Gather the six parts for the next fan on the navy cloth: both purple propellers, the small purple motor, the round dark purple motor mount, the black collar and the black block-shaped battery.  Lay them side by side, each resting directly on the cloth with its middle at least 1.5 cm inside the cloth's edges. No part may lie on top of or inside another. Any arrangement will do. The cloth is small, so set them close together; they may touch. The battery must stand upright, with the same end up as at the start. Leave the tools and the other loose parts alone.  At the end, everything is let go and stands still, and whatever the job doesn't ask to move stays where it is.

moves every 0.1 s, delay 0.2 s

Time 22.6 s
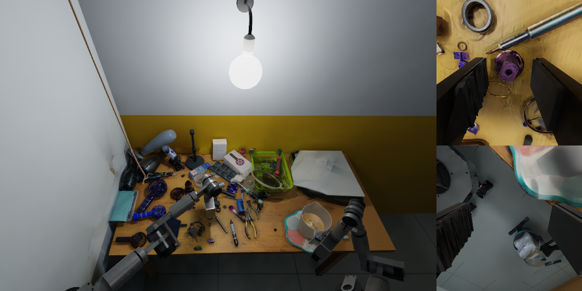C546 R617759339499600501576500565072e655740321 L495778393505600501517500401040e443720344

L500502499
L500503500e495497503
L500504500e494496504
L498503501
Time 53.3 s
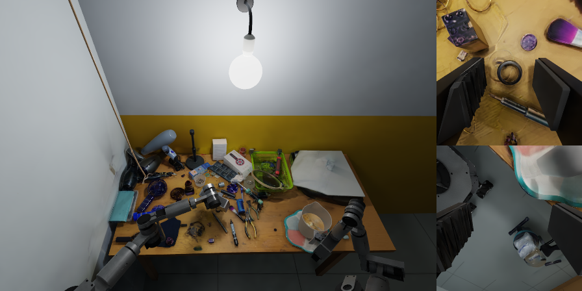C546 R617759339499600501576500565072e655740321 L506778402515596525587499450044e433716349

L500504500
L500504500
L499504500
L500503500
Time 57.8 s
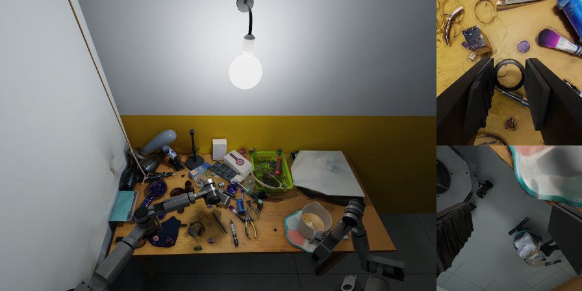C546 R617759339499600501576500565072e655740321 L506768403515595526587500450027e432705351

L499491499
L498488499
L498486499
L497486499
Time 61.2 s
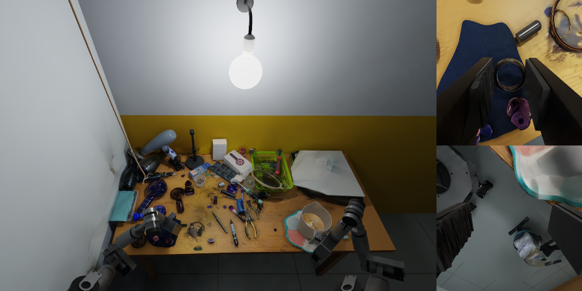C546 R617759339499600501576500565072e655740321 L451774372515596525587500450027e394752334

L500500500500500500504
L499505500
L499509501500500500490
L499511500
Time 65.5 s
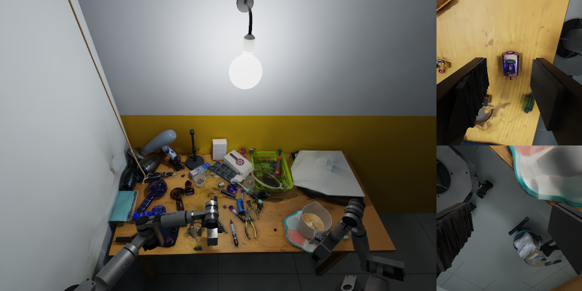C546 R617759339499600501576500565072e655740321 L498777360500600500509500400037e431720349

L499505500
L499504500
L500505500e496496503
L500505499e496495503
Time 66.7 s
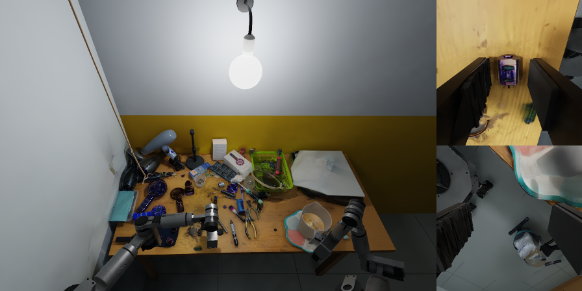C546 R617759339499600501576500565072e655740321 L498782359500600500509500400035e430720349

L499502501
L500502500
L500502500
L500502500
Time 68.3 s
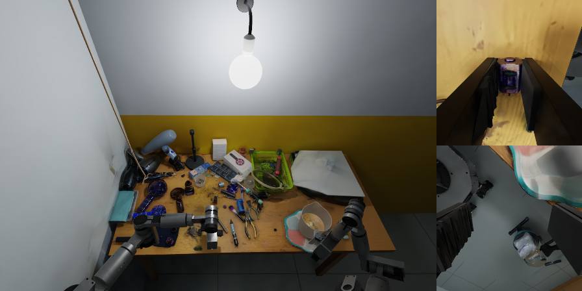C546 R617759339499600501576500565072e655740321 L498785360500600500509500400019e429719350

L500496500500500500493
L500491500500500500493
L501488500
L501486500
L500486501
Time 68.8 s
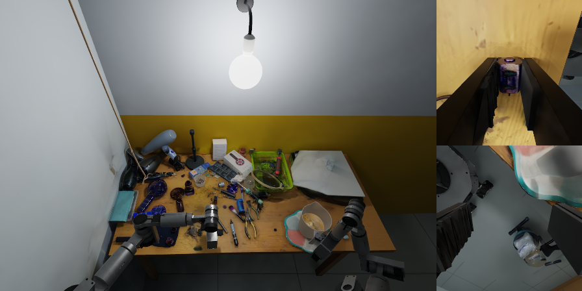C546 R617759339499600501576500565072e655740321 L498782360500600500509500400019e429717350

L497487501
L494487501
L494489502
L498495501
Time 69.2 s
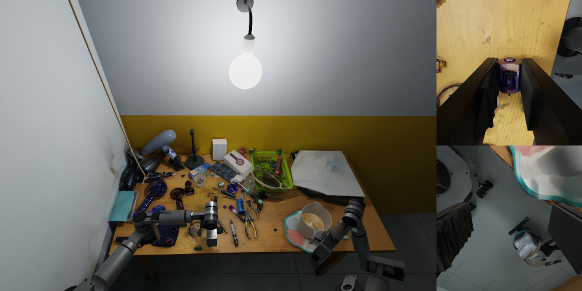C546 R617759339499600501576500565072e655740321 L496776360500600500509500400019e429715351

hold
hold
hold
L496500500e496504500
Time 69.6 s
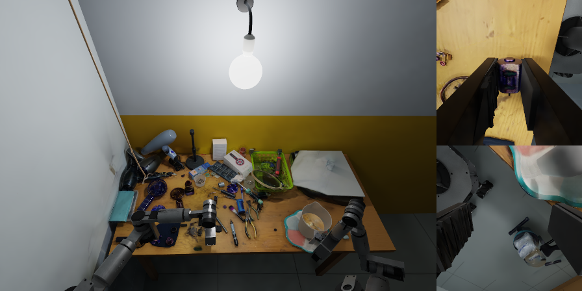C546 R617759339499600501576500565072e655740321 L496775360500600500509500400019e426715351

L484500502499498499490e486514500
L468500505498495499490e474527499
L452500509498491499490e464537496
L439501513498487498504e457543491
L428503516499483498500e453544486
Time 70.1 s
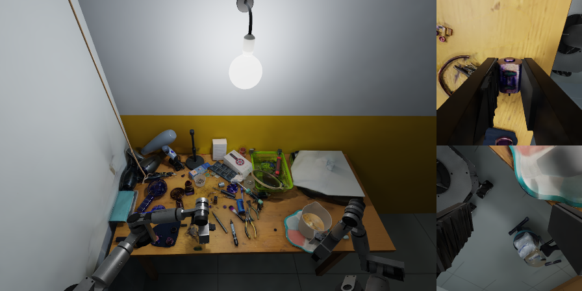C546 R617759339499600501576500565072e655740321 L483774362500600499516498401019e418724350

L421504515500480500490e454541481
L423504511501480501490e459535480
L436504506501483501490e467526481
L459503502500489501490e480516487
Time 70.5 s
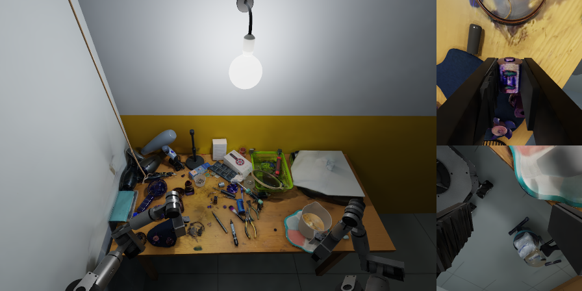C546 R617759339499600501576500565072e655740321 L451775369501600500541499409019e401739345

L484502500500496500504e492506495
L497501500500499500490
L500500500500500500493
L500500500500500500494
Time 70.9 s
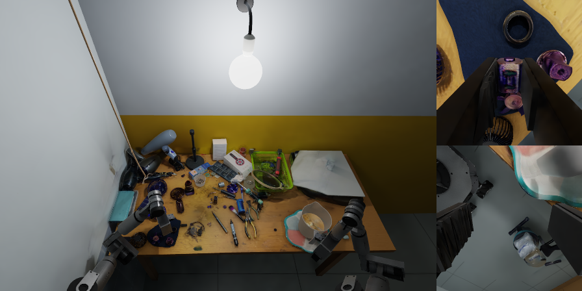C546 R617759339499600501576500565072e655740321 L441776369500600500550500413019e395744341

L500500500500500500493
L500504500
L499509501
L499511500
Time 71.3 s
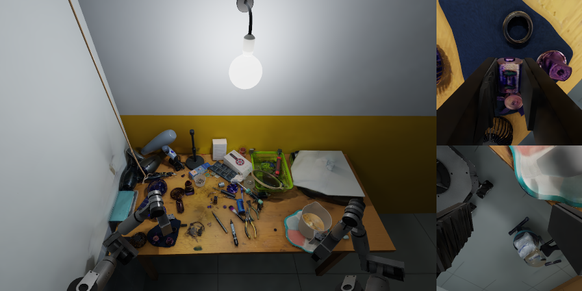C546 R617759339499600501576500565072e655740321 L441776369500600500550500413019e394745341

L499510500
L499510500
L499510500
L500508500
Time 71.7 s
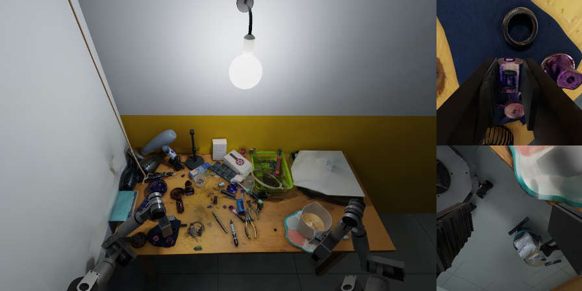C546 R617759339499600501576500565072e655740321 L441780370500600500550500413019e393746339

L500506500
L500503500500500500514
L500501500500500500512
hold
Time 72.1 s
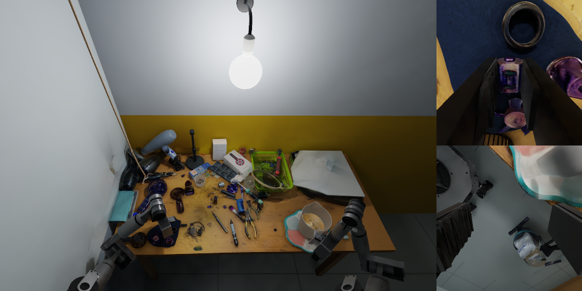C546 R617759339499600501576500565072e655740321 L441783370500600500550500413027e392747338

hold
L500494499
L500488500
L500486501
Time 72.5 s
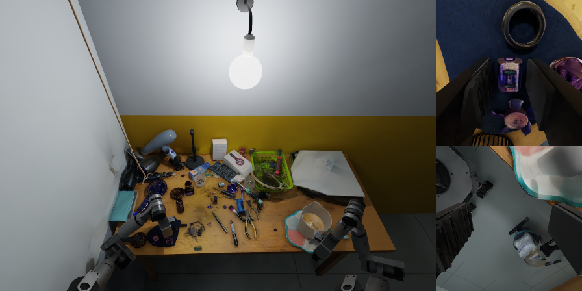C546 R617759339499600501576500565072e655740321 L440782370500600500550500413031e393747339

L500485500
L501485500
L501485501
L501486501
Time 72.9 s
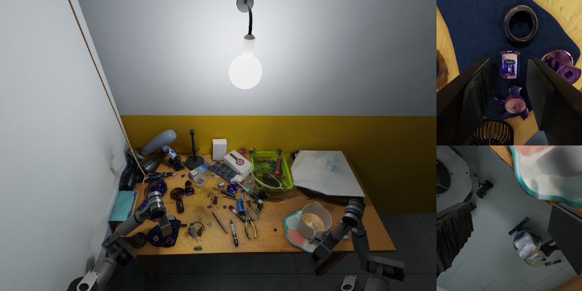C546 R617759339499600501576500565072e655740321 L440776370500600500550500413031e394745341

L501490500
L502491501500500500505
L503488503500500500505
L504486504
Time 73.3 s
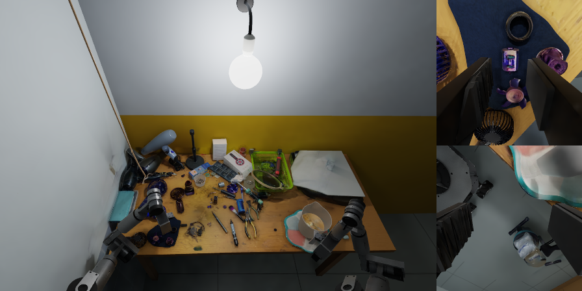C546 R617759339499600501576500565072e655740321 L440772370500600500550500413034e396742343

L505486503
L503492502
L501498501
hold
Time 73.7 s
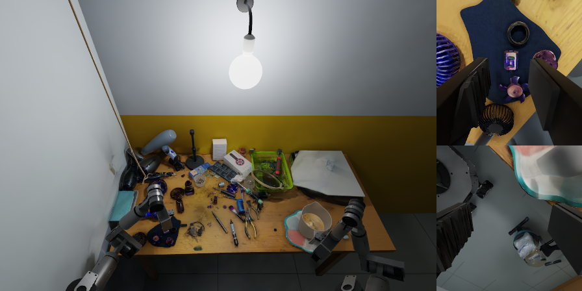C546 R617759339499600501576500565072e655740321 L442766371500600500550500413036e398739345

hold
L504501501500499500500e502499501
L515502507500495499500e509497502
L529504514500489497500e517495504
L542506520501484497500e524492505
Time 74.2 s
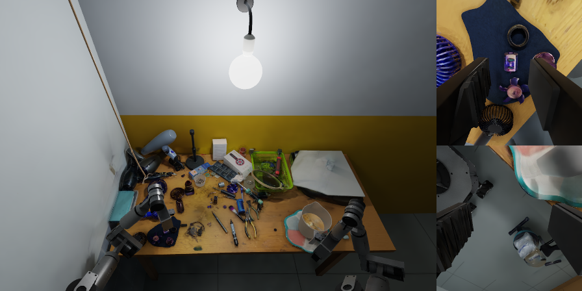C546 R617759339499600501576500565072e655740321 L444767372500600500553500415036e401738346

L551508525502480497500e531488506
L556509529504478497500e536486505
L558509533506476497500e539483504
L557508536508475498500e542481502
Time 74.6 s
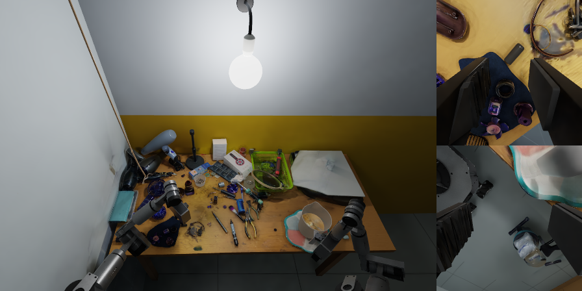C546 R617759339499600501576500565072e655740321 L465771383505600504575498434036e412733347

L553506538509475498500e543479499
L548503539511475498500e542478497
L541499539513477498500e539479494
L534495536514480498500e535481493
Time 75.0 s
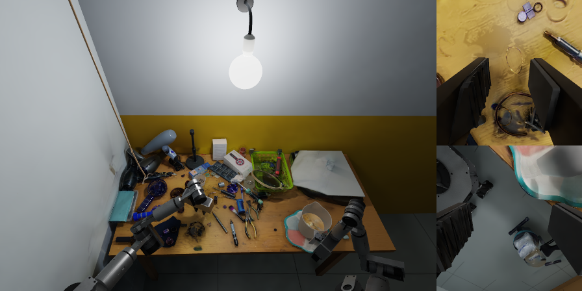C546 R617759339499600501576500565072e655740321 L488774399505598519595501468036e429726347

L526492533513484497500e529483492
L519491528512487497500e524486492
L514492520509490498500e518489493
L508494511505495499500e512492496
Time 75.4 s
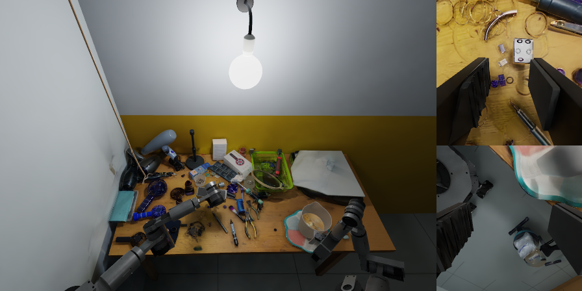C546 R617759339499600501576500565072e655740321 L500772414502592539600500494036e441719345

L503496504e505496498
hold
hold
hold
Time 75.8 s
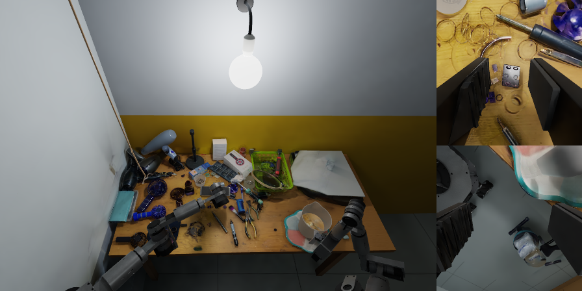C546 R617759339499600501576500565072e655740321 L502770416501590543600500499036e444717343

hold
L500504500500503500500
L500507500500505500500
L500508500500505500500
L500505500500503500500
L500505500
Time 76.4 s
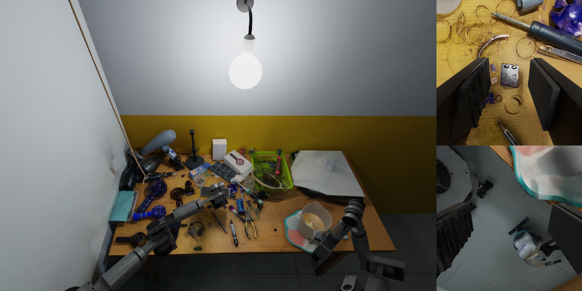C546 R617759339499600501576500565072e655740321 L502772416503590543600499493036e443718344

L500505500500501501500e495496504
L500505500500502501500e493495505
L497504502
L499504501
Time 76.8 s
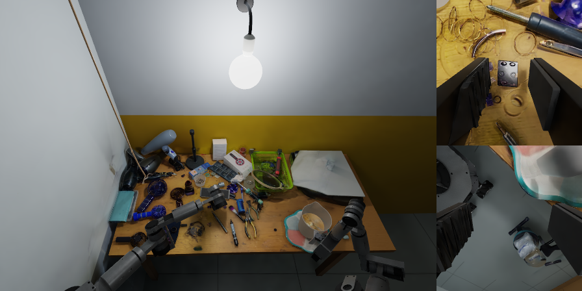C546 R617759339499600501576500565072e655740321 L502774416504590543600500491036e442719344

L500503500
L500502500
L500502500
L500503500e495497503
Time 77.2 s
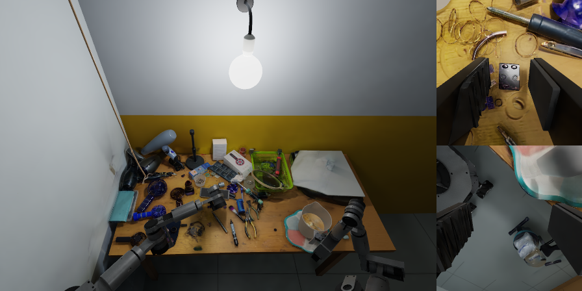C546 R617759339499600501576500565072e655740321 L502775416504590543600500491036e441718345

L500503500e494496504
L498502501
L500502501
L500503500
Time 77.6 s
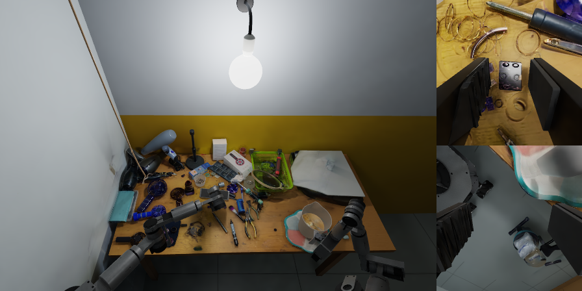C546 R617759339499600501576500565072e655740321 L502777416504590543600500491036e440718345

L500502500
L500502500
Le495496504
L500502500e494495504
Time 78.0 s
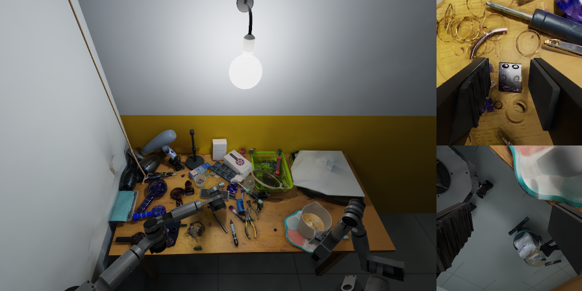C546 R617759339499600501576500565072e655740321 L502777417504590543600500491036e440717345

L498501501
L499502500
L500503500
hold
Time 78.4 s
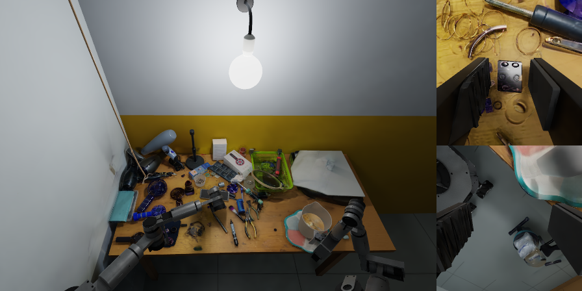C546 R617759339499600501576500565072e655740321 L502778416504590543600500490036e439716346

hold
hold
hold
L500500500500501500474
L500500500500501500474
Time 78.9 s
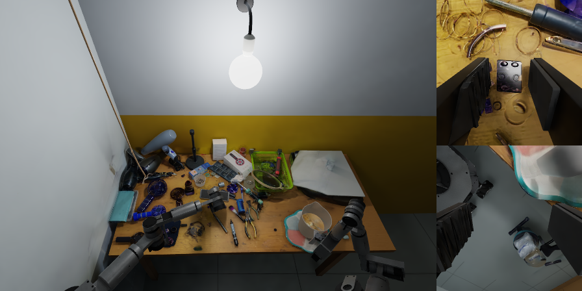C546 R617759339499600501576500565072e655740321 L502778416504590543600500490036e439717346

L500500500500500500491
L500499500500500500492
L500494500500500500492
L500488500500500500492
L500485501e496487505
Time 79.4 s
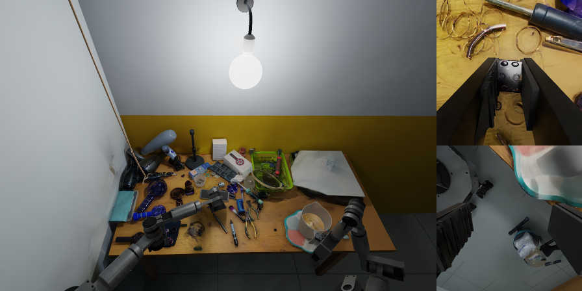C546 R617759339499600501576500565072e655740321 L502778416504590543600500490018e439716346

L500485501e496486505
L499484501
L500485500
L501485501
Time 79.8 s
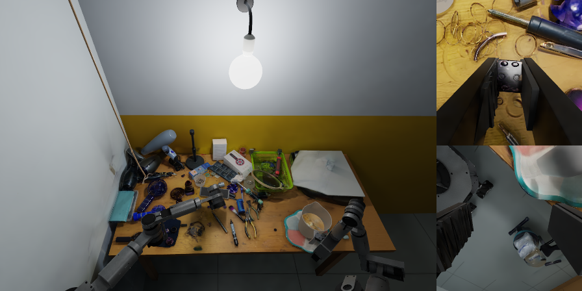C546 R617759339499600501576500565072e655740321 L502772416504590543600501490018e439712347

L501487501
L499487499
L497486498
L496485498
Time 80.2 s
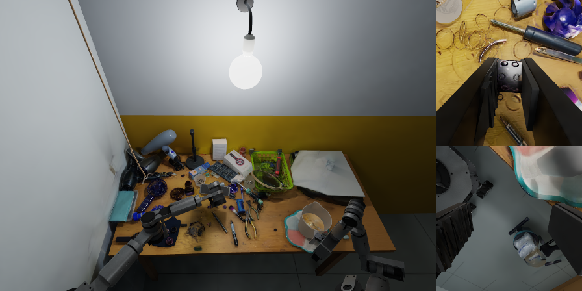C546 R617759339499600501576500565072e655740321 L502766416504590543600501490018e438708348

L496486498e491489505
L498491499e493491504
L498495501
hold
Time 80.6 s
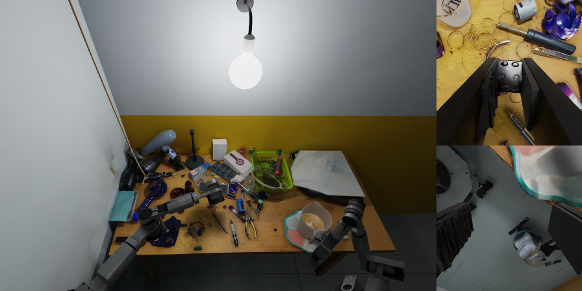C546 R617759339499600501576500565072e655740321 L501761415504590543600500490018e436706350

hold
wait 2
L498502498e497502501
L493506493498497499490e493505502
L485510486495493499490e489508503
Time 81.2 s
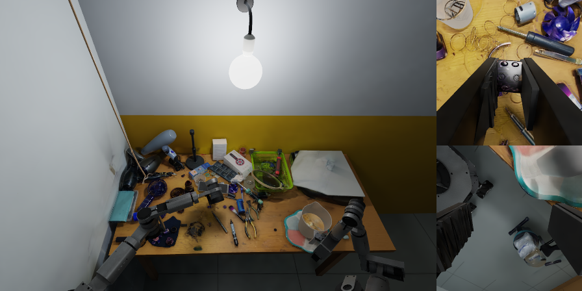C546 R617759339499600501576500565072e655740321 L501761415504590543599500490018e435706350

L478513479494490500490e485511504
L472515474494487501490e481514504
L465515470494484501490e477517504
L458512468494483501490e472519504
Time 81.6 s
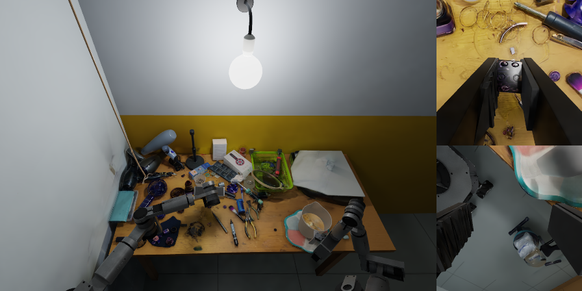C546 R617759339499600501576500565072e655740321 L491766406498593536600500505018e428710352

L453509468495481501490e469520503
L449506469497480502490e468521501
L446503470500480502490e467521499
L444500472502479502490e466520497
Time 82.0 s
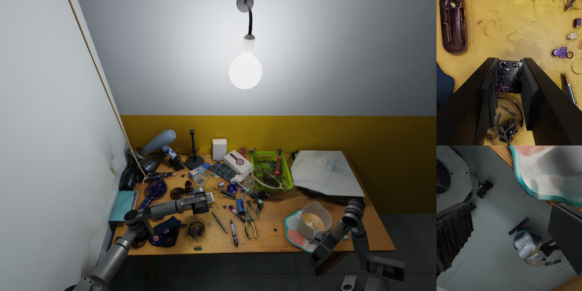C546 R617759339499600501576500565072e655740321 L472770393486595527594504534018e417718353

L444497474503480503490e468519496
L446494477504481502490e470517494
L450493479505482502490e472515494
L455493482506485502490e475512494
